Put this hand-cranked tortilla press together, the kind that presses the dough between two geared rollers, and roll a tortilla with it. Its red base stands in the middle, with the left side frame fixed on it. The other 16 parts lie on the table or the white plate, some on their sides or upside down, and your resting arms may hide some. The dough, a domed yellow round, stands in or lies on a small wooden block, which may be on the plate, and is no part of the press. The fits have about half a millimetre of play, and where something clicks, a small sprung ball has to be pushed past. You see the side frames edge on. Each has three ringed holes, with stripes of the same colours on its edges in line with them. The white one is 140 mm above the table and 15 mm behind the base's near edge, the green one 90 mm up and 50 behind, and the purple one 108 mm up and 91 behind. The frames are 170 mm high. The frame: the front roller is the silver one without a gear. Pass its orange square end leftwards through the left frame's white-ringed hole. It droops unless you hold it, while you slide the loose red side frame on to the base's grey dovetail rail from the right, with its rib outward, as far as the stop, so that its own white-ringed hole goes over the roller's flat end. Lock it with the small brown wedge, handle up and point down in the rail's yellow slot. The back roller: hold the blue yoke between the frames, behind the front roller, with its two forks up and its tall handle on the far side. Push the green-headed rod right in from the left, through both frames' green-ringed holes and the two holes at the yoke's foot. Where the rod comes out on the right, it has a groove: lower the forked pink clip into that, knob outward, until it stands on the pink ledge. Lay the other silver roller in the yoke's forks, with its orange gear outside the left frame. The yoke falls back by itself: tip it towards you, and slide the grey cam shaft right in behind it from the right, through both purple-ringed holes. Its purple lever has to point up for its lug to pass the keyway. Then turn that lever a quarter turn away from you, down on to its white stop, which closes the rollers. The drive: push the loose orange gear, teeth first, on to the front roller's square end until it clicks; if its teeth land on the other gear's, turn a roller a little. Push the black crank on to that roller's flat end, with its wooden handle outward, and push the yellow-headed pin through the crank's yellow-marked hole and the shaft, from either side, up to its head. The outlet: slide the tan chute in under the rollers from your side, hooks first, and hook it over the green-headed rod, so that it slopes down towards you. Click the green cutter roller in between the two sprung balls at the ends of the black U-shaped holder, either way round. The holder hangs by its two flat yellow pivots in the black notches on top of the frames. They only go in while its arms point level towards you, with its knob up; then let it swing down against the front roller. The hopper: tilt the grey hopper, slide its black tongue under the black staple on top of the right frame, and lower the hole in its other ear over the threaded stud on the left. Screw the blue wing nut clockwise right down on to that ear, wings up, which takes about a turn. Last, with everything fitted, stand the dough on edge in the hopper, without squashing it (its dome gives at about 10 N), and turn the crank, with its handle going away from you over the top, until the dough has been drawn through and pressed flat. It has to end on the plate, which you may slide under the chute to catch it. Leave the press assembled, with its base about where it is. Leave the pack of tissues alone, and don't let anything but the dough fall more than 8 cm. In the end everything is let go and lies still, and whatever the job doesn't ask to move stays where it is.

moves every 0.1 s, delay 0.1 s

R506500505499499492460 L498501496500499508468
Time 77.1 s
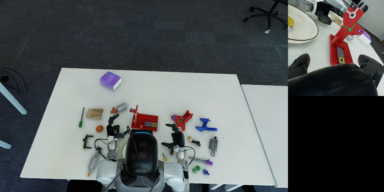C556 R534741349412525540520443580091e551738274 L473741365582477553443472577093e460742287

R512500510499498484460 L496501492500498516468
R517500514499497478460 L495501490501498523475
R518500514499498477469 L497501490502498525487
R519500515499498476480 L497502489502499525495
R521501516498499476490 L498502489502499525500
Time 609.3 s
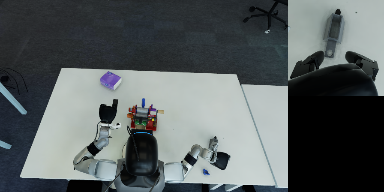C556 R607751321518587547598490481043e550739296 L465708372510562578538425555033e428721306

R492515505 L532511485500512508500
R494513506 L533510484501512508500
R497511505 L536510484501513509500
R498510504 L533509485501512509500
R498510503 L533510484501512509500
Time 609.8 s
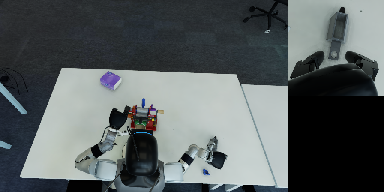C556 R605755323519586546598488481043e547740297 L480712365517563576558431544033e431723307

R498511503 L535511483501512509500
R498510503 L533510484501512509500
R499507503 L534510484501512509500
R498505502 L536511482501513510500
R498504501 L533510484501512509500
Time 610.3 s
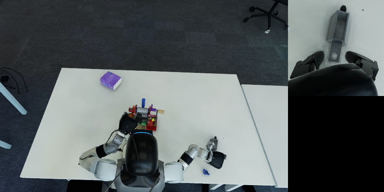C556 R606757324519587546598489481043e546740298 L493715359522563575571437531033e434725310

R498503501 L517497483500507506500
R498503501 L504482481499503503500
R497503501 L500479483499508497488
R498503501 L499484489500513492488
R498503501 L502493495498518488493
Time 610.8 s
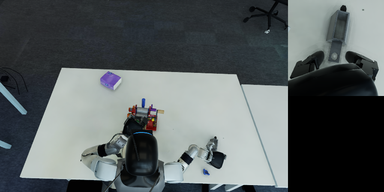C556 R606757324519587546598489481043e546740298 L496709353532561572576438520029e433723312

R498503501 L504495497497520487500
R498503501 L505495500497521486500
R498503501 L504496502497521487500
R498502501 L503493502496521486500
R498501500 L502492502496520487500e498495502
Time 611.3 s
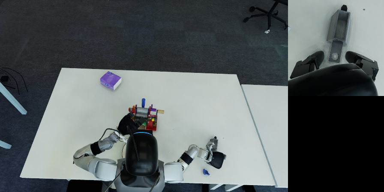C556 R605758324518587546598489482043e546740298 L498707353559555559567426501027e428717311

L501488501496520486500e500496505
L499485501496520486500
L496481498495520487500
L494478496495520487500
L494475492494519487500
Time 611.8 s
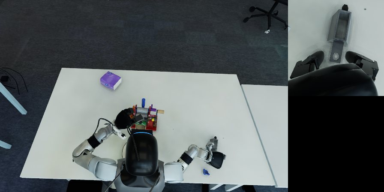C556 R605758324518587547598490482043e546740298 L498701352582545536552415487027e428714313

L494475491494517488500
L494477491494513490500
L499482493493509492500
L503485495493506493500
L505488496494504494500
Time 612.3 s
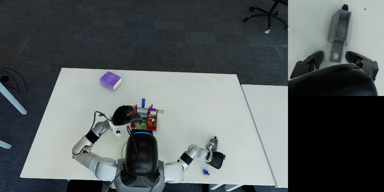C556 R605758324518587547598490481043e546740298 L497693349592536516538409485027e428712316

L506491496494504495500
L505493497494504496500
L505493497494504496500
L505493497494503496500
L504493497495502496500
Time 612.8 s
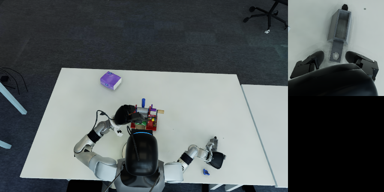C556 R605758324518587547598490481043e546740298 L500691347594533510534407488027e429712317

L502495499497501497500
L501497500498501498500
L500498501
L500498501
L499498502
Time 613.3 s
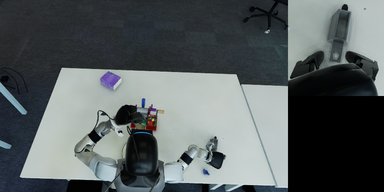C556 R605758324518587547598490481043e546740298 L500690346594532509533406489027e430712318

L499498502
L499498501
L499498501
L499498501
L500498501
L499498501
L499498501
L499498501
L499498501
L499498501
L499498501
L499498501
L499498501
R500500500500500500460 L500498501
R500500500500500500460 L500499501
R500500500500500500467
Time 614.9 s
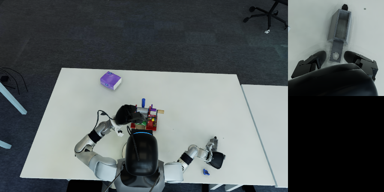C556 R605758324518587547598490481021e546740298 L500690346595532508532406490027e430712318

R500500500500500500483
R500500500500500500483
R500500500500500500483
R500494500
R500488500
R501475500
R502464500
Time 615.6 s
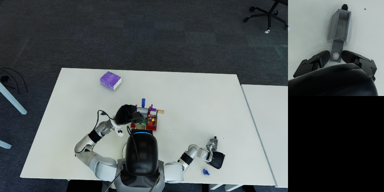C556 R605755324517587547598491482021e547740298 L500690346595531508532406490027e430712318

R502473500
R499488500
R499498500
R501498500
R501498500
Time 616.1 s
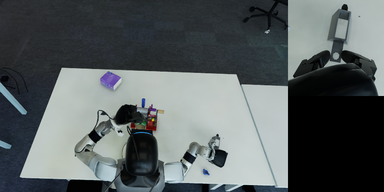C556 R605748324517587547598490481021e551739298 L500690346595531508532406490027e430712318

R501498500
R501498500
R502498500
R502499500
R502499500e497500503
R501499500
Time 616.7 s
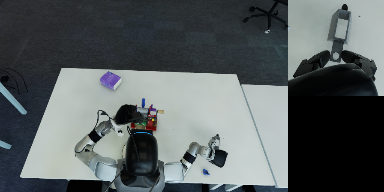C556 R605748324518587546598490482021e551739298 L500690346595531508532406490027e430712318

hold
R502498500
R501498500
hold
hold
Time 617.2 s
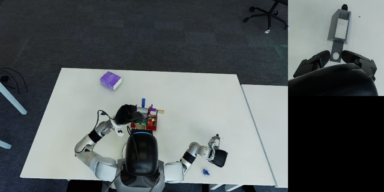C556 R605748324518587546598490482021e550739298 L500690346595531508532406490026e430712318

hold
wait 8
R496498501499492496490
R492496502498485493490
R488496505499478492490
R486496508500476493490
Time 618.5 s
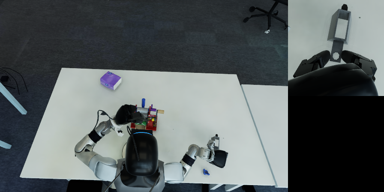C556 R604747323518587546598482494021e549740293 L500690346595531508532406490026e430712318

R486497507500476493490
R486496507501476492490
R486497506501476492490
R486496506502476492490
R487496506503477492490
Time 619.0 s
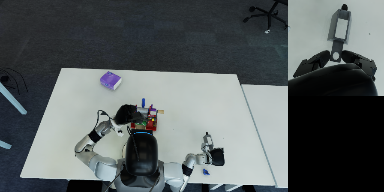C556 R599745325512586550591470529021e546741280 L500690346595531508532406490026e430712318

R488496504503477493490
R488496503504477493490
R488496503504477493490
R488495503505477493490
R488495501505478494490
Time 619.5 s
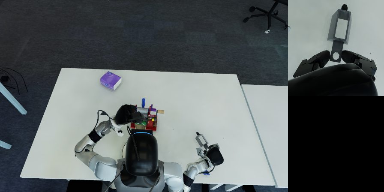C556 R594744327505583555572459556021e545738269 L500690346595531508532406490026e430712318

R489496500506478495490
R490496499506478496490
R490495499507478496490
R490494498507478497490
R490493498508478498490
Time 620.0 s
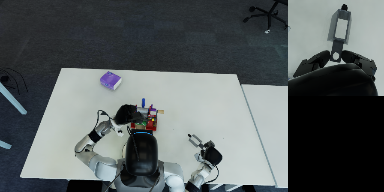C556 R588743328491580560544449574021e547733261 L500690346595531508532406490026e430712318

R491492497508479499490
R491492497509479500490
R490491497509480501490
R490490496509480502490
R490489496509480503490
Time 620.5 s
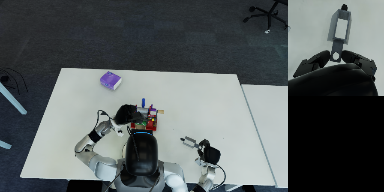C556 R581741329470575559512441580021e555728260 L500690346595531508532406490026e430712318

R490488496509481505490
R491488496508484506490
R494489496507488506490
R496490497506491506490
R498490497506493506490
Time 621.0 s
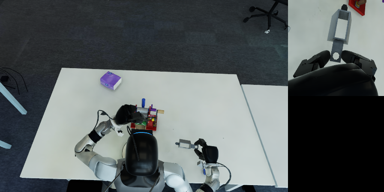C556 R576739329453569555495436577021e560726262 L500690346595531508532406490026e430712318

R498490498505494506490
R499489498505494505490
R499490498505495505490
R502491498504498504490
R505492497504501503490
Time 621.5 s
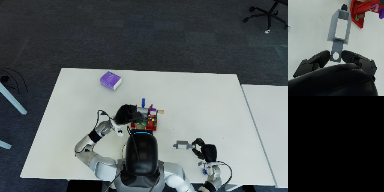C556 R573738329443565550489434574021e563725264 L500690346595531508532406490026e430712318

R507492498503503503490
R507492498503504502490
R507492498503504502490
R507492499503503502490
R507493498503503502490
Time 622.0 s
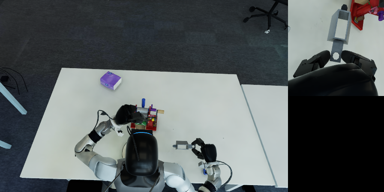C556 R573738329443565550489434574021e563725264 L500690346595531508532406490026e430712318

R507493498503504502490
R507492498503504502490
R507492498503504502490
R507492499503504502490
R507492498503504502490
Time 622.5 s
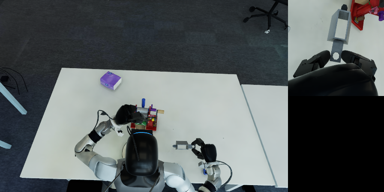C556 R573738329443565549489434574021e563725264 L500690346595531508532406490026e430712318

R507492498503504502490
R507492498504503502490
R508492498504504502490
R501489499505497506490
R493485500506489510490
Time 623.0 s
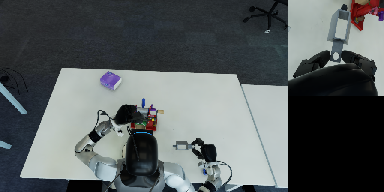C556 R572737329441564549488433573021e564724266 L500690346595531508532406490026e430712318

R487482501507484514490
R486481500507485516490
R485481500506486518490
R484481502505487519490
R483480503503488521490
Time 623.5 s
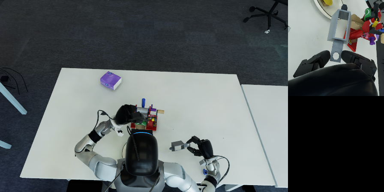C556 R563732331418548532482426565021e569722271 L500690346595531508532406490026e430712318

R483480504502489522490
R482479505501491523490
R482478506500492524490
R481479507498493524490
R481478508497494524490
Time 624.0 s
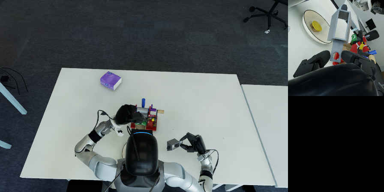C556 R551726333403521514492423563021e570722274 L500690346595531508532406490026e430712318

R481479509496496525490
R481479509495497526490
R481479510494498526490
R481479511494499526490
R481480511493500525490
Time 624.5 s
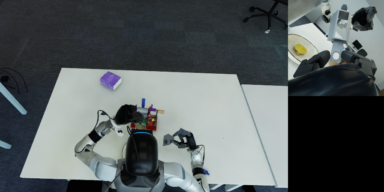C556 R540719336401488504511429569021e568725276 L500690346595531508532406490026e430712318

R481481512491501525490
R481482512490502525490
R480482512490502525490
R480484511490503524490
R480485511489503523490
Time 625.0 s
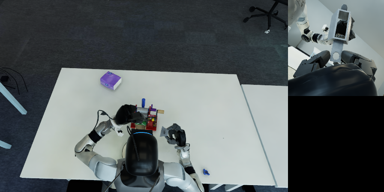C556 R530712341411455508534447577021e563731277 L500690346595531508532406490026e430712318

R479486510489503522490e485513505
R479486509488503521490e483514506
R487490506492503514490
R489492505493503513490
R489492506493503512490
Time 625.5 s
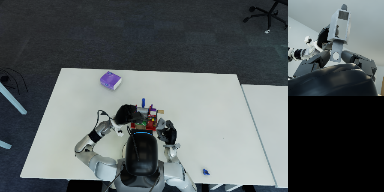C556 R521707345427434520549470582021e556736279 L500690346595531508532406490026e430712318

R488491505493503514490
R492494503495502509490
R494495502496502508490
R495495502496502507490
R494495503496502509490
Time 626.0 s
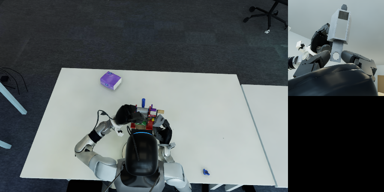C556 R517705346436428527554482582021e551739280 L500690346595531508532406490026e430712318

R494495503496502508490
R494495502496502509490
R494495502496502508490
R496496501497502506490
R499497500499501503490
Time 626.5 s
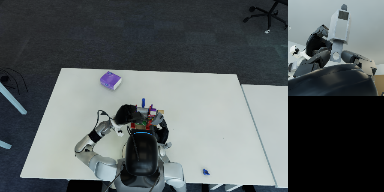C556 R514704347443424532558491581021e547741281 L500690346595531508532406490026e430712318

R501498500
R501498500
R501498500
hold
hold
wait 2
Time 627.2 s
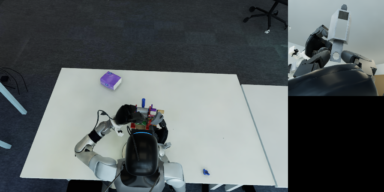C556 R514703347444424532558491581021e546741281 L500690346595531508532406490026e430712318

hold
hold
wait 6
L507502502500501499495
L515504503501501499495
L520507504501501499500
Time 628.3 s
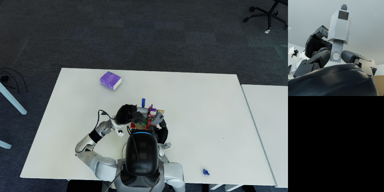C556 R514703347444423532558492581021e545741281 L502690347595529506530405490024e431713319

L519509504501501500500
L513507503
L511506503
L510505502
L511505501
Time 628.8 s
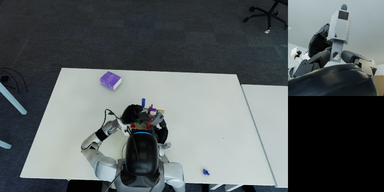C556 R514703347444423532558492581021e545741281 L509692348596529505529405489023e436716322

L509504501
L509504501
L507503501
L507503500
L507502500
